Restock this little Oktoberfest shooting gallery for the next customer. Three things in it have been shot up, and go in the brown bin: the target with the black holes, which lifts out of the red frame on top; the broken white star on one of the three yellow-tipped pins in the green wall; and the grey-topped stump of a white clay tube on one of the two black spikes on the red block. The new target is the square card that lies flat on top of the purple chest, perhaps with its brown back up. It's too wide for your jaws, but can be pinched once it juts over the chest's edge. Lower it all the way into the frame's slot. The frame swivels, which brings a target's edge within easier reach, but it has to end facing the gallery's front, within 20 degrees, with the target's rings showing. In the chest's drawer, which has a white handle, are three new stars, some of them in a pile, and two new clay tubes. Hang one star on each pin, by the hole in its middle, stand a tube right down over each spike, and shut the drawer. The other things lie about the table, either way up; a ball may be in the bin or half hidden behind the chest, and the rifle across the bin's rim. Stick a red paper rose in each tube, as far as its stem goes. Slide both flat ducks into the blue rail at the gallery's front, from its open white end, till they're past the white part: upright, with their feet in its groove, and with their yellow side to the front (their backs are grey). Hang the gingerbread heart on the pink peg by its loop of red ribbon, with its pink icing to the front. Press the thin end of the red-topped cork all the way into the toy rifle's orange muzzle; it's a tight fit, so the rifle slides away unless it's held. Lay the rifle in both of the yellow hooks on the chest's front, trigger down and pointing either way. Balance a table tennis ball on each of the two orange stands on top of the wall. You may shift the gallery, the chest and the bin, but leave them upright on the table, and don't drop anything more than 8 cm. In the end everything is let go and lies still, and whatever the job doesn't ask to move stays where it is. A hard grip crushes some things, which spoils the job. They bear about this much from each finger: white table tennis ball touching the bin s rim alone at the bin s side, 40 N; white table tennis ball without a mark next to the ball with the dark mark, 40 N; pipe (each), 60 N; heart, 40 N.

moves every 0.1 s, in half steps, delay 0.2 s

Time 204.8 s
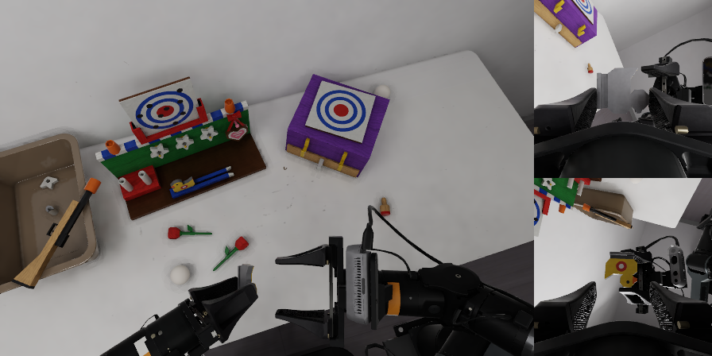C567 R502629261402516507499532405067 L490633261581520555540412473056

R497510503 L501484496506500495490
R498508501 L501488496
R498504501 L499492498
L498496499
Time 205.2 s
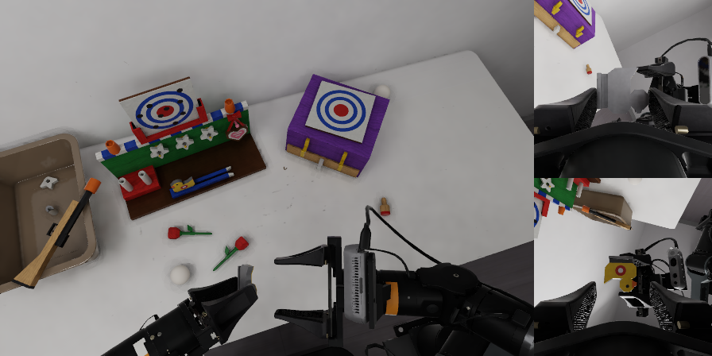C567 R501630261402517507499532405067 L490632260581519555540413472056

hold
hold
hold
hold
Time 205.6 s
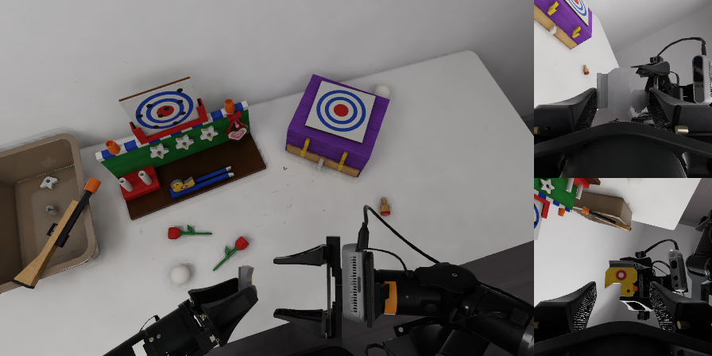C567 R501630261402518507499531405067 L491632260582518555538412471056

R487502502
R474504505
R477504506
R477502506
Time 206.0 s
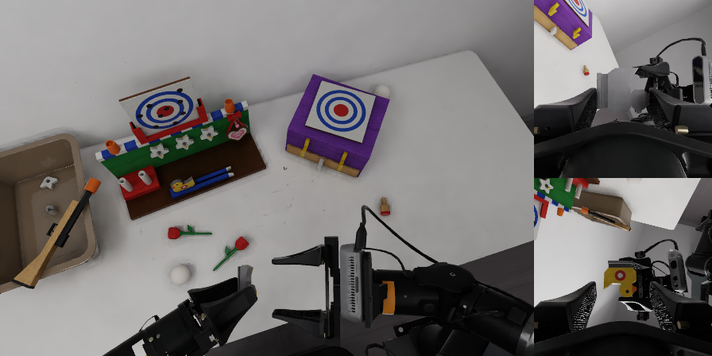C567 R500630261402518506500531405067 L490632260582518555538412471056

R478504504500502500500
R478502504
R482502505
R484502504
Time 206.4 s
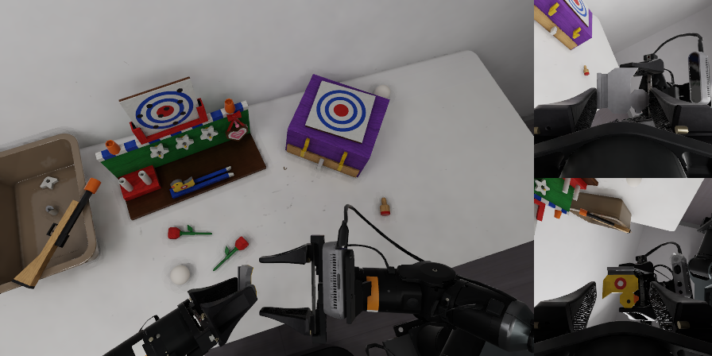C567 R496632262402519506500530405067 L490632260582518555538412471056

R483502501
R483502501
R485500500
R492500500
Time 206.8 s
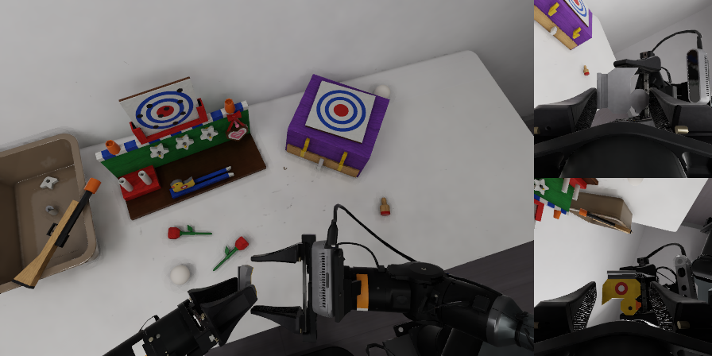C567 R493633262402519507499530405067 L490632260582518555538412471056

hold
hold
hold
hold
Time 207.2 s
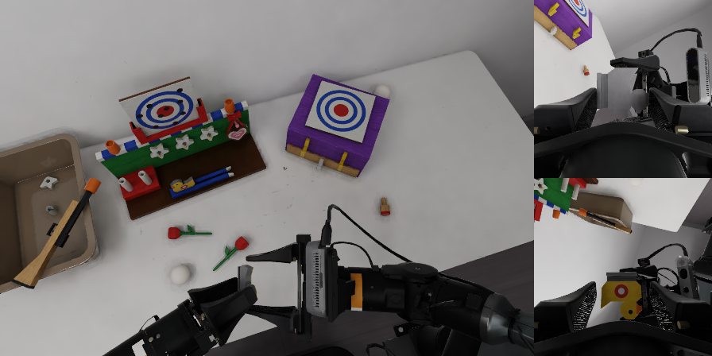C567 R491633263402519507499530405067 L490632260582518555538412471056

R500498500499500502492
R500498500499500502492
R500498500499500502485
R501498498500500500485
R501500498500500500485
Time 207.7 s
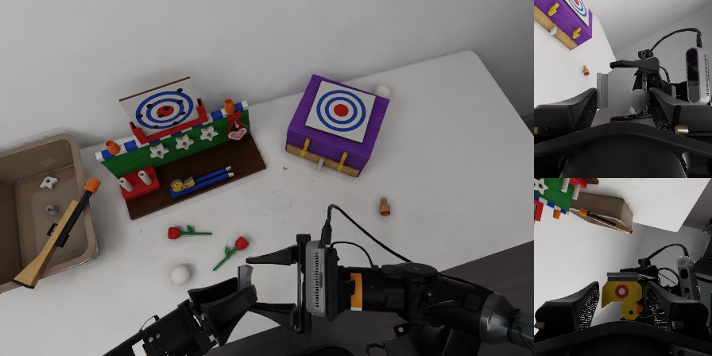C567 R491633263402519507499530405057 L490632260582518555538412471056

R501500498500500500485
R501500498500500500492
R501500498500500500492
R501500498500500500492
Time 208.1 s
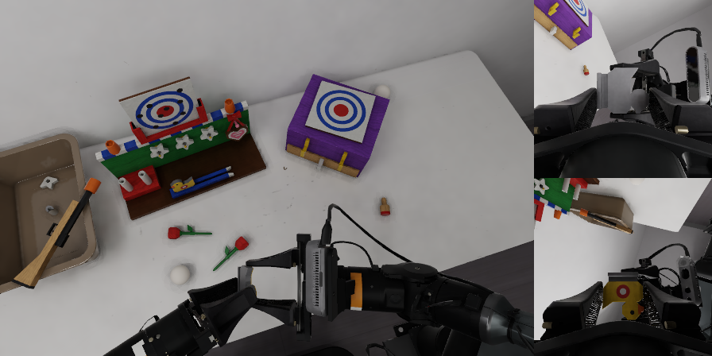C567 R491633263402519508498530405050 L490632260582517555538412471056

hold
hold
hold
L502498501499500502518
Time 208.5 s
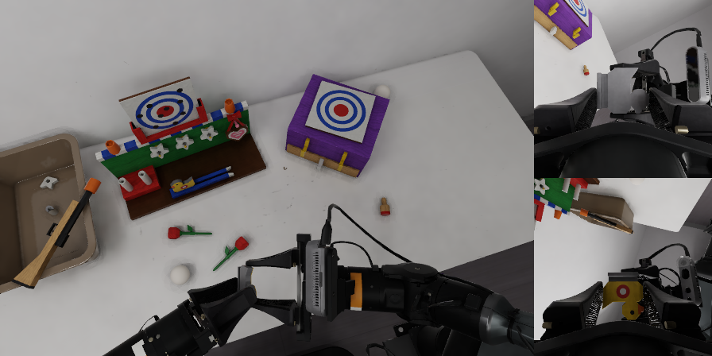C567 R491633263402519508498530405050 L490632260582517555538412471056

L502498501499500502518
L499498502500500500512
L500498500
hold
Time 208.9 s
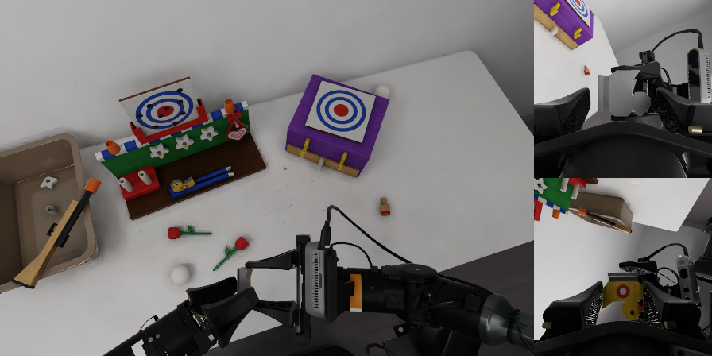C567 R491633262402519507499530405050 L490632260581518555538412472072

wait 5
L481494486
L459492471
L444494463493496496500
L442502458484494491500
L451506475477486481500
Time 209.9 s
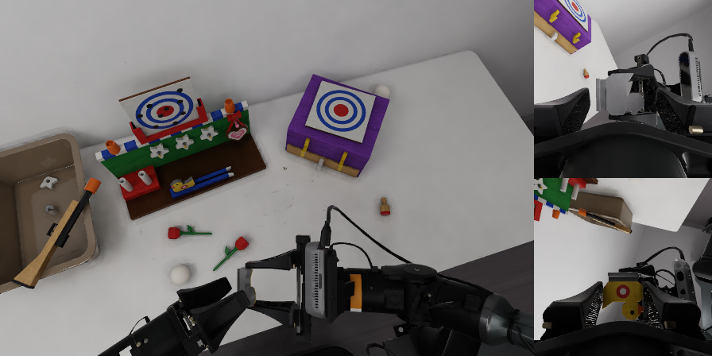C567 R491633262402519507499530405050 L486629258581516556538413469073

L463506491473478473500
L470506504472472469500
L467504513472468467500
L458504521474464467500
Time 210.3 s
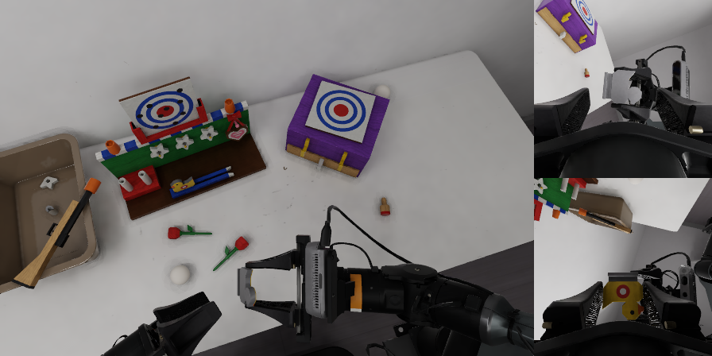C567 R491633262402519507499530405050 L479628255578514561532407480073

L453506524474462467500
L451508523474462467500
L449510523474462467500
L448510522476462468500
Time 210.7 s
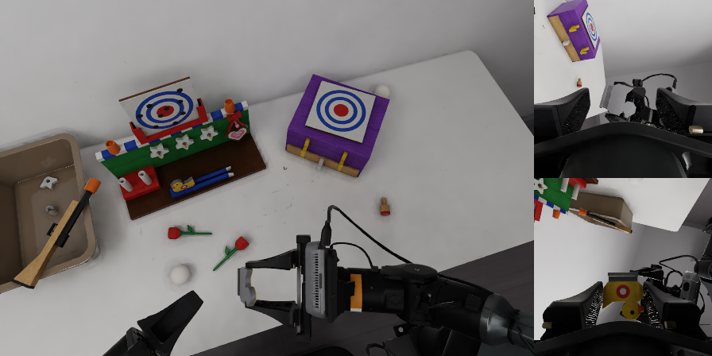C567 R491633262402519507499530405050 L473627257569509572517402495073

L444512521476462468500
L440514520477462466500
L438514519477462466500
L432516517477460466500
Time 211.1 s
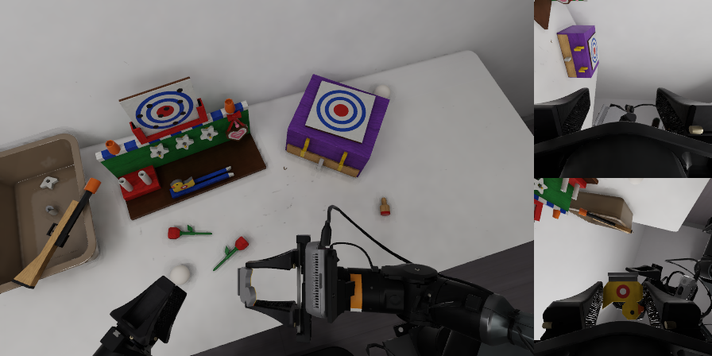C567 R491633262402519507499530405050 L466626261555506583500400507073

L428516516479458467500
L428520512479460467500
L428522510479460467500
L429522508479460465500
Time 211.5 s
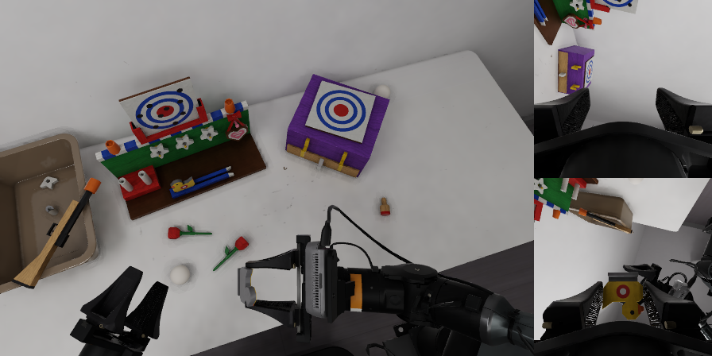C567 R491633262402519507499530405050 L456626263538506592481403514073

L427524506479460465500
R523496499 L427526501479462465500
R548494500 L430524498479462465500
R536506525494512498490 L434524497481464467500
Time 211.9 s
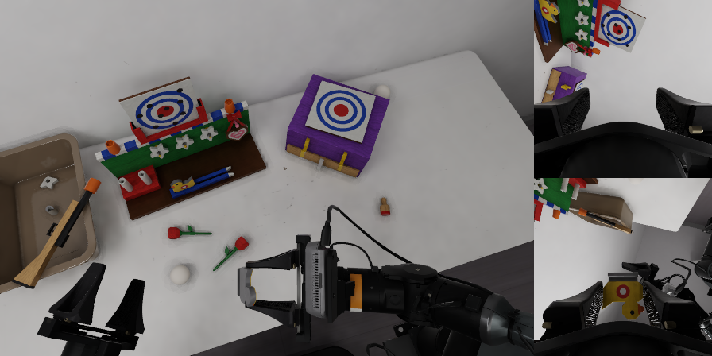C567 R491633263402519508498530405050 L445627265519509598461409516073

R510520549488522497490 L438522496482466470500
R494518555488524497490 L451512496488472476500
R486526569487528494490 L454512495488474476500
R477530579487530494490 L452512494488472476500
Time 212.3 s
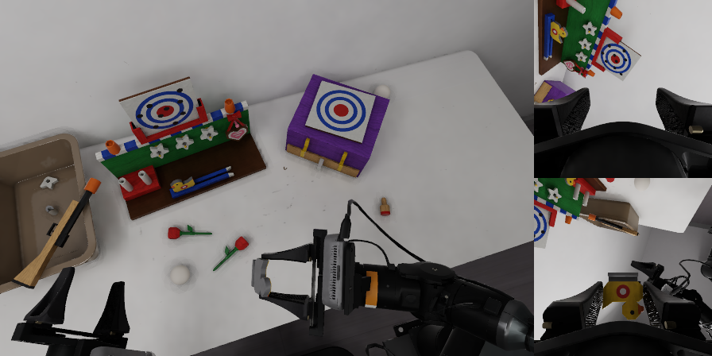C567 R496633267403519514492528404050 L436630264503515599444418514073

R475524572489528495490 L456512493490474478500
R474526574489528495490 L455512491488474478500
R473528576489530495490 L453514488488472476500
R476528566489526495490 L457512489488474476500
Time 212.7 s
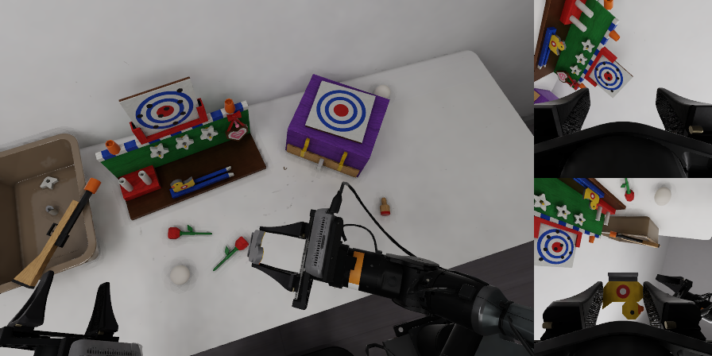C567 R494638278407524529476522405050 L429631263492521598434426510073

R478532568490528493490 L458514487488474476500
R476536572490530493490 L456514485487472475500
R477534564490526493490 L460514486488474478500
R479538565490526493490 L461516482488474476500
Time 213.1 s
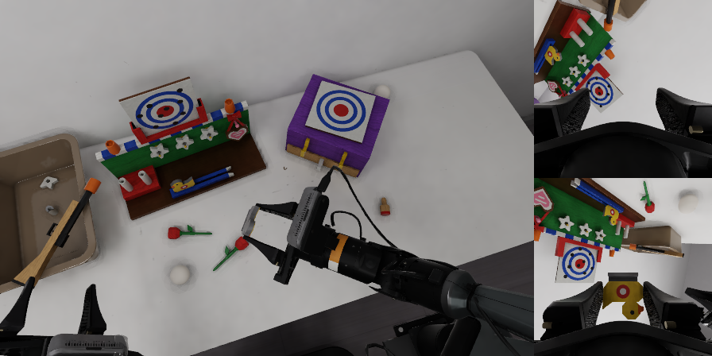C567 R492642288413528540464517408050 L424632262483526595426433506073

R478542567488528492490 L462518480487474473500
R479538558490526493490 L468516482488476478500
R480542561488528492490 L468516480486476477500
R481544563487530494490 L467518478485476475500
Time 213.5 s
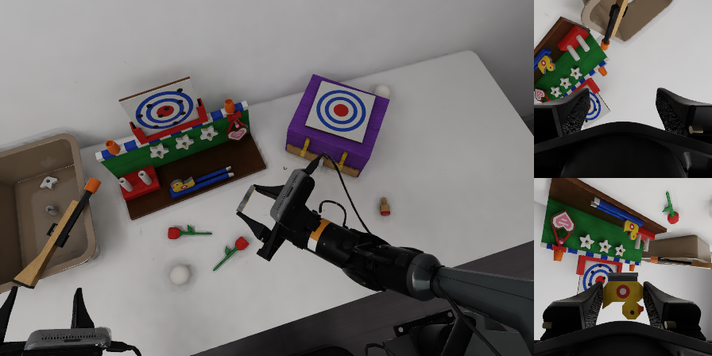C567 R490648300422535552449514415050 L418634260474534590418443498073

R482540553489524495490 L473518479488478478500
R484544556487526494490 L477522479486478477500
R482548559487528494490 L478524477485476475500
R483542549489524495490 L481520480486480477500
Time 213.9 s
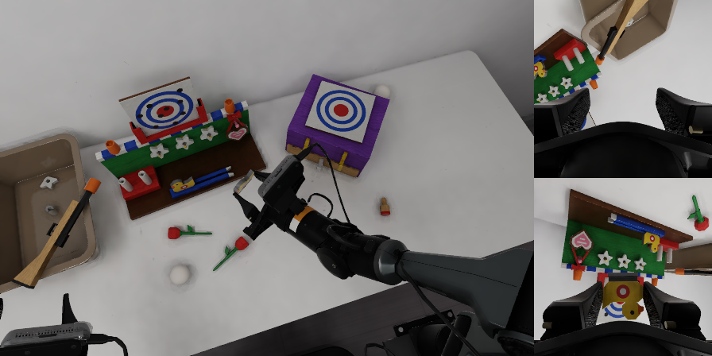C567 R488656311434542563434510425050 L413635256466544583412454488073

R485546550487526496490 L484524476485478475500
R484550556486530498490 L487526475481476472500
R484542545488524499490 L490524478485480475500
R488548549487528500490 L491526474483478472500
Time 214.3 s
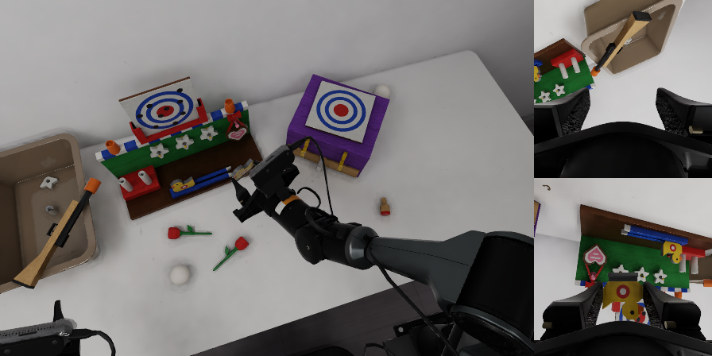C567 R487662321446547570423506436050 L410637253463553576409463481073

R487550550487528500490 L493526473486478471500
R487544544490524499490 L496524478487480475500
R491542537492520500490 L502524480487482475500
R491540531494516500490 L504522480488482476500
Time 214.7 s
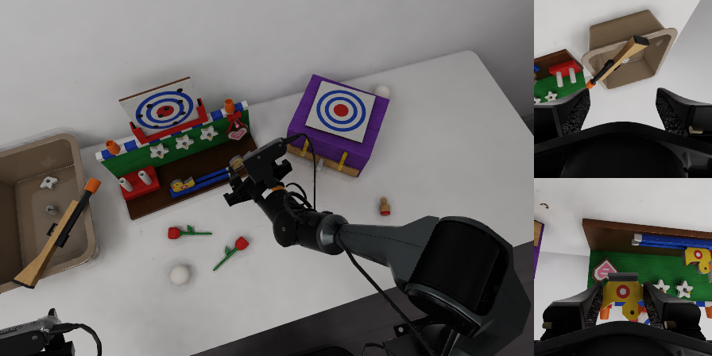C567 R485670329458553574414502450050 L408639249462562568408474471073

R492538527496514501490 L506522481488484478500
R495532525498514499490 L505520483489486480500
R496522520500510500490 L504516487492490485500
R496518513 L508516488492492483500
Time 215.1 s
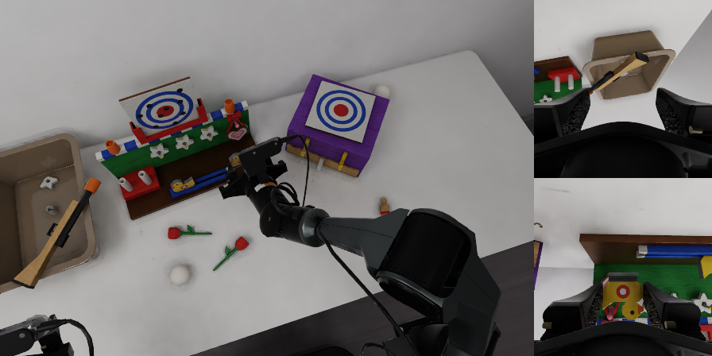C567 R484677333465556575409499458050 L408641246463569562408483464073

R494516507 L510516488494492484500
R494518505 L512516487492492483500
R491518503 L512516487492492483500
R489516503 L510514486495490482500
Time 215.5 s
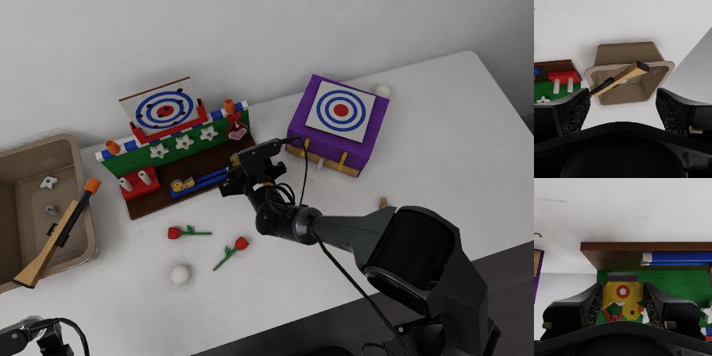C567 R484679334468557576408500461050 L409642245465573559409488460073

R489516503 L510514488494490484500
R489510501 L509510492495494488500
R489504501 L506508493496496493500
R491500503 L505508497495498494500
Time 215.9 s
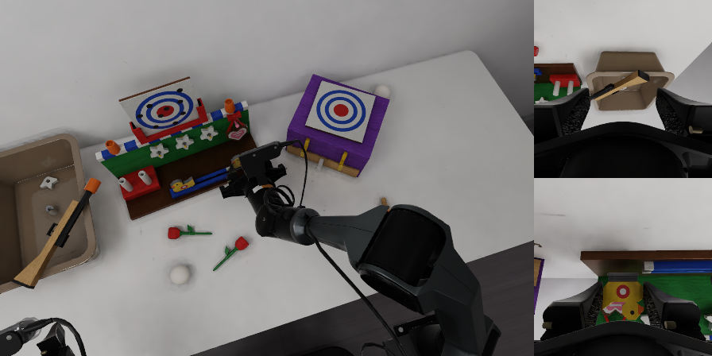C567 R485683334469557576407499462050 L410644243468576556410495456073

R491500503 L503508497497498495500
R489500501 L505506497
R489500501 L503506497
R491500502 L502506499
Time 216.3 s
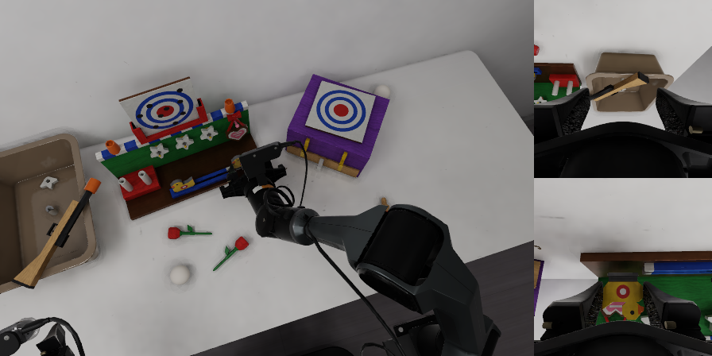C567 R485683334469557576407499462050 L410644243468577556411496454073

R494500500 L502504501
R494500498
R497500497
hold
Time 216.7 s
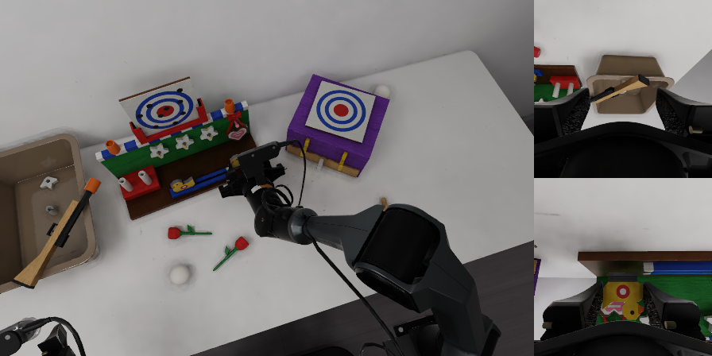C567 R484683335468556577408500462050 L411644242469578555411497454073

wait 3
R500506500
R500512500
R501516498
R499518498
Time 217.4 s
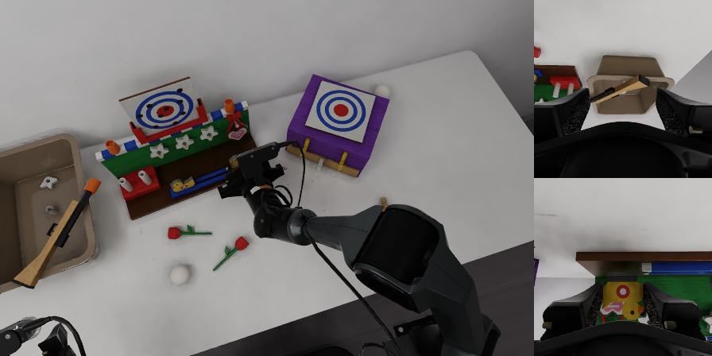C567 R483683335468556577408500461050 L411644242469578555411497454073

R491512495
R486508492
R481502492
R484502491
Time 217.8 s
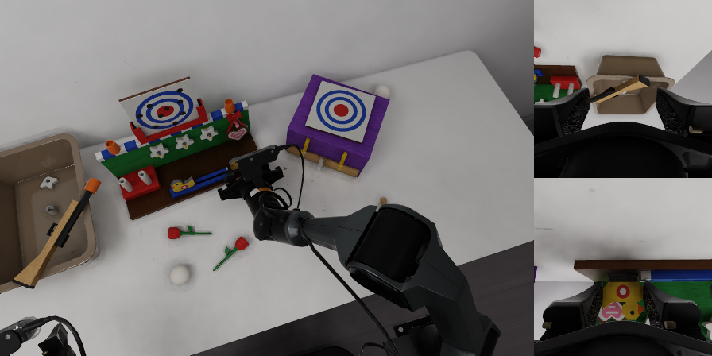C567 R483686334468556577408500461050 L411644242469578555411497454073

R488502492
R486502492
R482502490
R478502489
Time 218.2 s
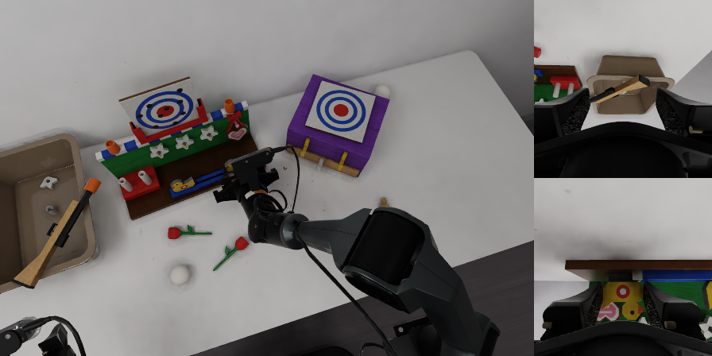C567 R481686333468555577408500462050 L411644242469578555411497454073

R478502489
R479502492498494501490
R479502492498494501490
R479502492498494501490
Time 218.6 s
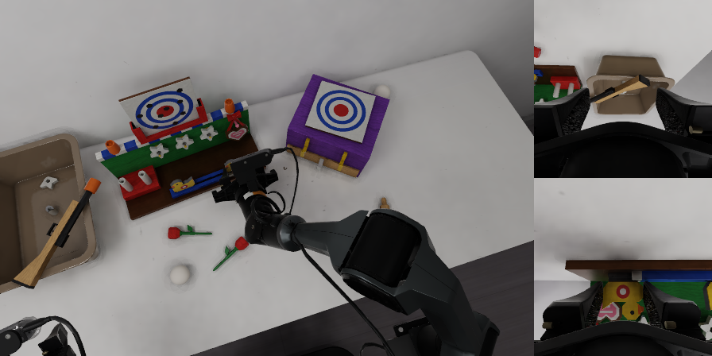C567 R481686333470555578407501464050 L411644242469578555411497454073

R479502492498494501490
R480502490498494501490
R480502490498494501490
R479502492498494501490
R482502490498494501490
R482502490498494501490
R486502492498494501490
R488502492
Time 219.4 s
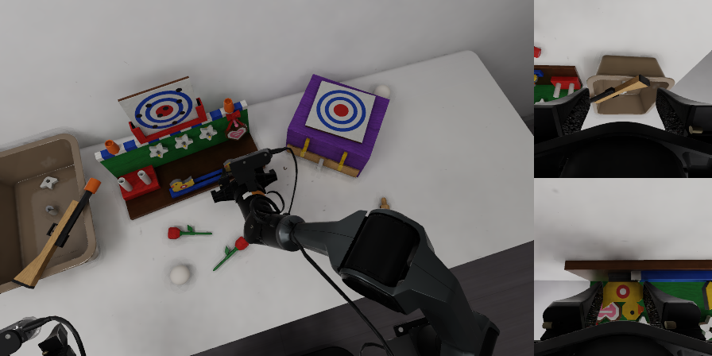C567 R480686334470555578407500464050 L411644242469578555411497454073

R497502495
R515504505
R517504505
R517504505
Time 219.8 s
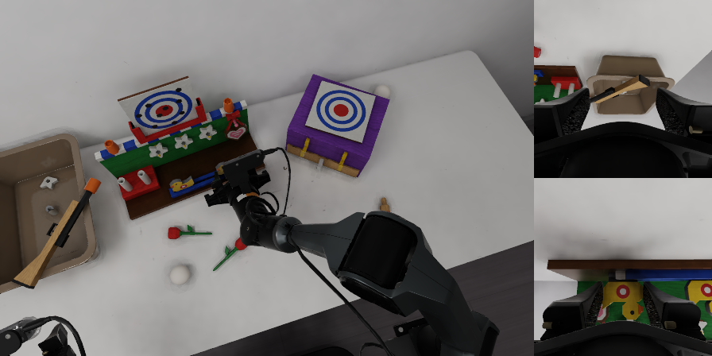C567 R476686332465555576409499459050 L411644242469578555411497454073

R517504505
R515502505
R512504503
R508502500
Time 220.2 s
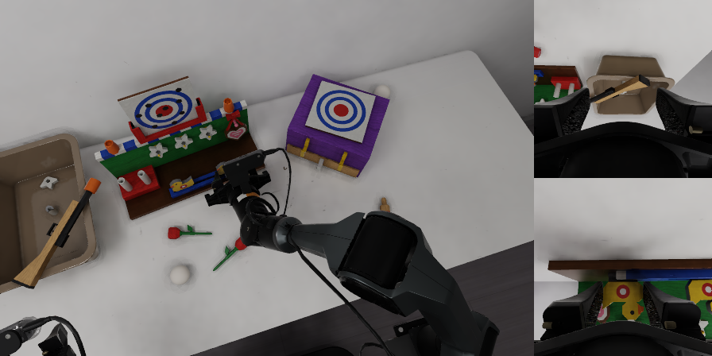C567 R476686332466555576408499460050 L411644242469578555411497454073

R506502500
R504502499
hold
hold
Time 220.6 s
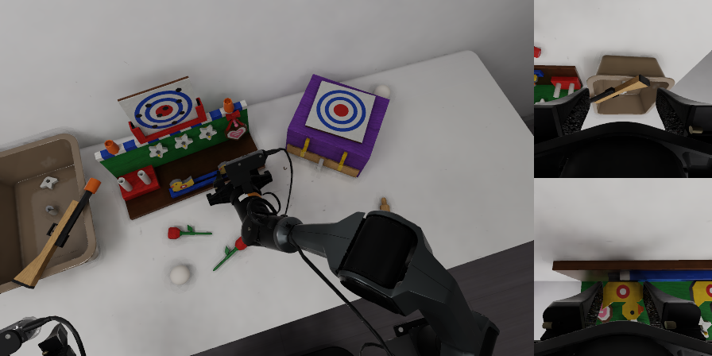C567 R477686332467555577408499460050 L411644242469578555411497454073

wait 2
R486500492
R472498488
R463498485
R454496480
R448496478
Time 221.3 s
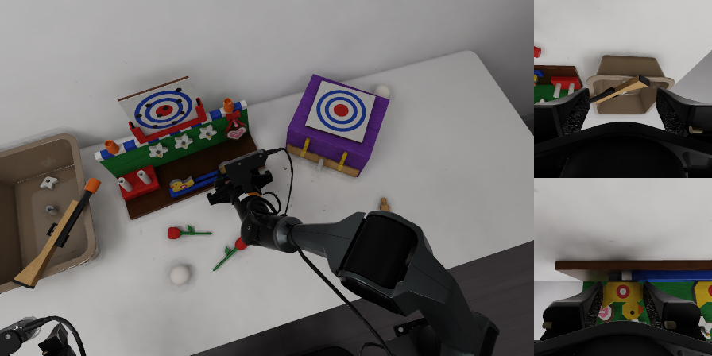C567 R477686332468556577407500462050 L411644242469578555411497454073

R454496480
R458496481
R461496484
R460496482
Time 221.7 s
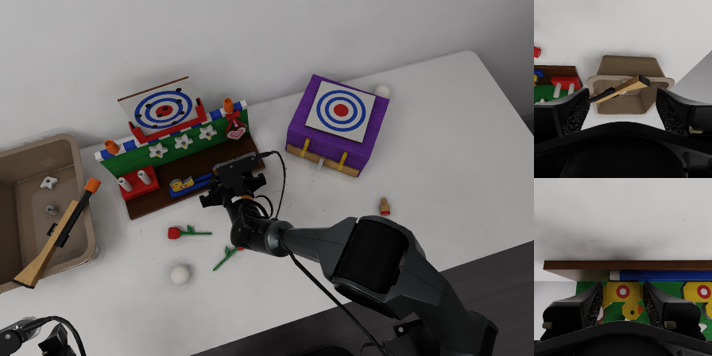C567 R474686331469556577407500463050 L411644242469578555411497454073

R458494481
R458494481
R461494484
R467496486
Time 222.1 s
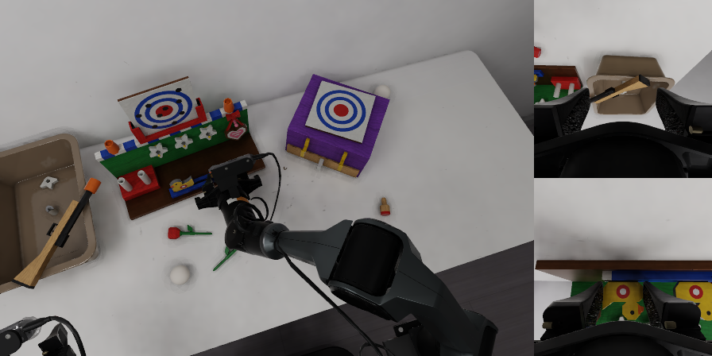C567 R471686330470556577407501463050 L411644242469578555411497454073

R472496488
R474496488
R474496490
R474496490
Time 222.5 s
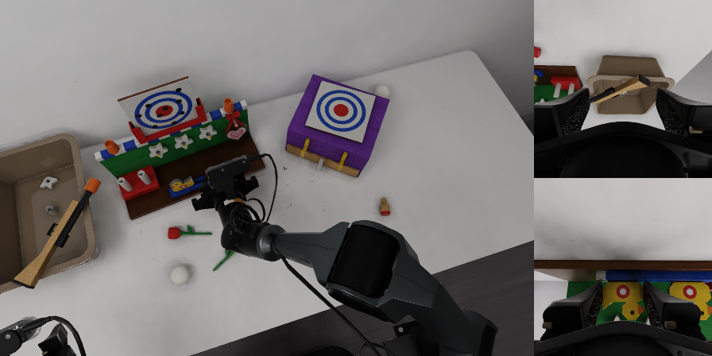C567 R470686329469556577407501462050 L411644242469578555411497454073

R479496492
R488496497
R494496498
R496498499
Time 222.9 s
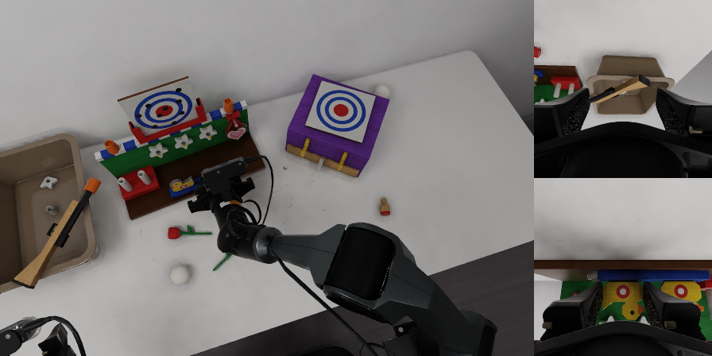C567 R467686328468555577408500461050 L411644242469578555411497454073

hold
hold
hold
R500498500499500502514
R500498500499500502511
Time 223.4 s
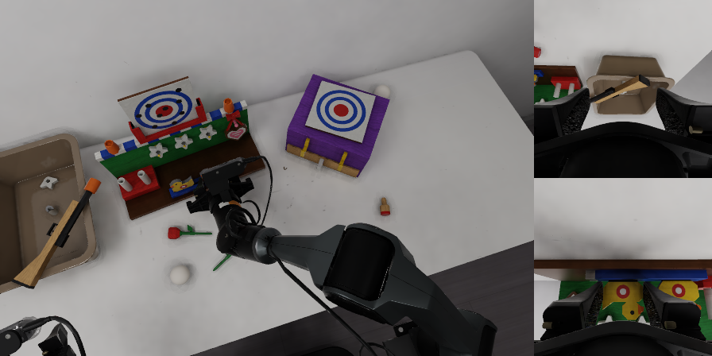C567 R467685328468555577408500461050 L411644242469578555411497454073

R500500500500500500506
R506498508
R507498511
R508498509
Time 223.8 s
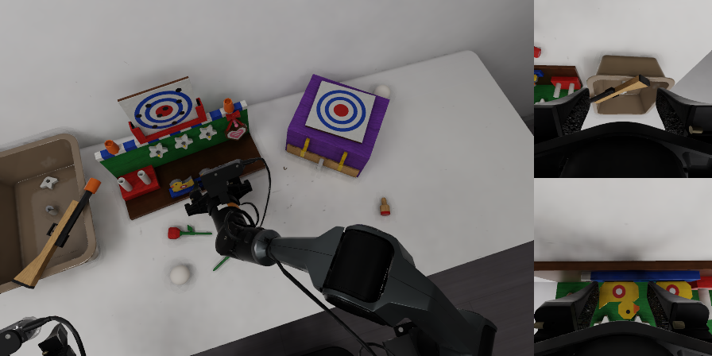C567 R466686326466556576408499460060 L411644242469578555411497454073

R506498508
R505498506
R505498506
R505498506
R503498503
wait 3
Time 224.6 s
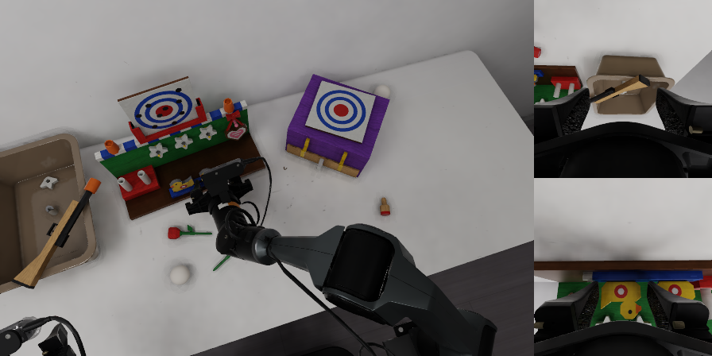C567 R466686327467556576408499461060 L411644242469578555411497454073

R510486482 L500500500500500500492
R517474463 L500500500500500500492
R532460449498496501500 L500500500500500500485
R535448437495494503500 L500500500500500500485
R528456448495494503500 L500500500500500500485
R539464461491488503500 L500500500500500500491
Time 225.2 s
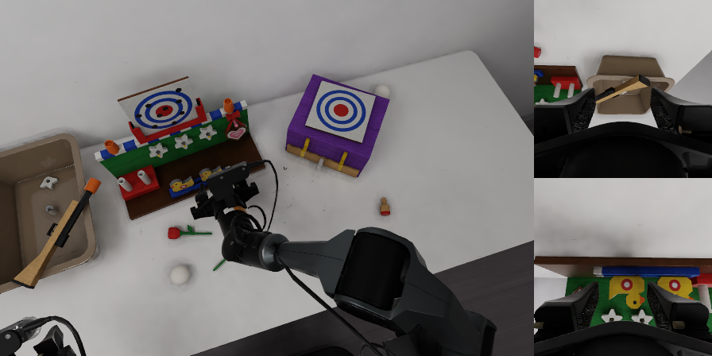C567 R471682323467556576408501460060 L411644242469578555411497454057

R555472470482484505500 L500500500500500500495
R567472472477480506500
R574474476475482507500 L495494517503502503500
R575476472475482507500 L490490535508506507500
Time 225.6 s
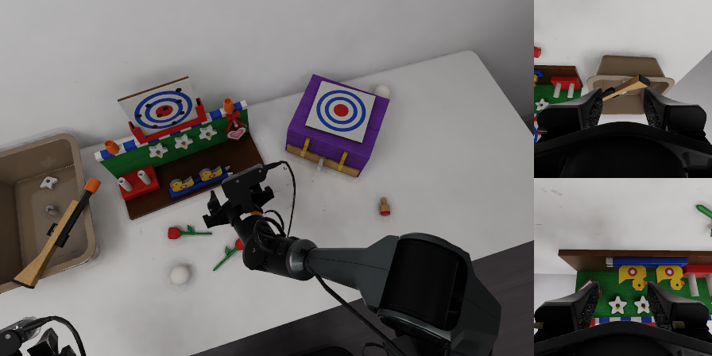C567 R479675317462560571411497455060 L411644242469578555411497454045

R574480468473484507500 L486484548512506510500
R575480466473486507500 L494482563519510512500
R575480464474488505500 L503484574524514511500
R576480462475490505500 L508486579526516510500
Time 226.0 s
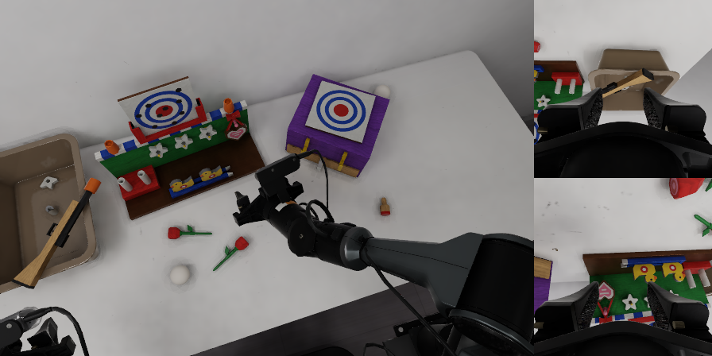C567 R492670314454567559415487449060 L410644247469576558410496457045

R577480460475492505500 L520494579525518505500
R577478460478494504500 L532500576526520504500
R574476461480496504500 L539502574527520502500
R573476463482498503500 L541500573528518498500
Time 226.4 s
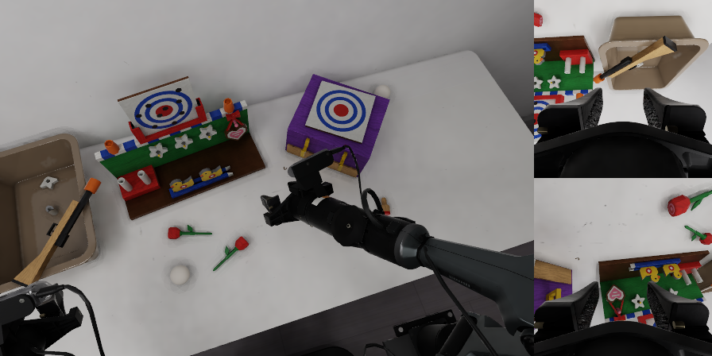C567 R505666309450572549417478449060 L412641261472565570406496466045

R577474466485502500500 L544496571529516494500
R577474466486502498500 L544494569529516494500
R579474471488506497500 L541490573531516495500
R579476473493508496500 L538484576531516495500
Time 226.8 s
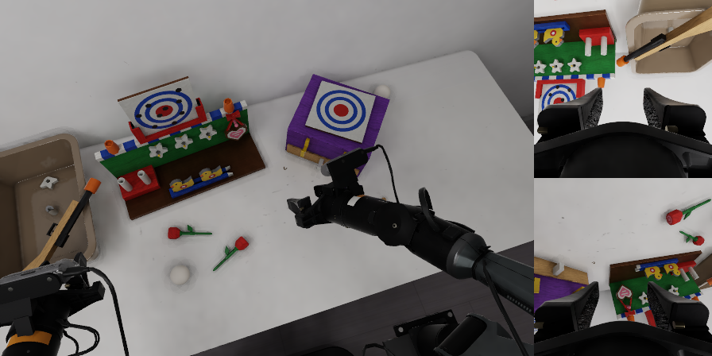C567 R518660305449574544418472451060 L418641273481555581403501476045

R580476476493510494500 L537480578531516495500
R554486480495506494500 L528484552522514496500
R553488484498508493500 L523476557525512499500
R563486485498512491500 L520472566527512500500
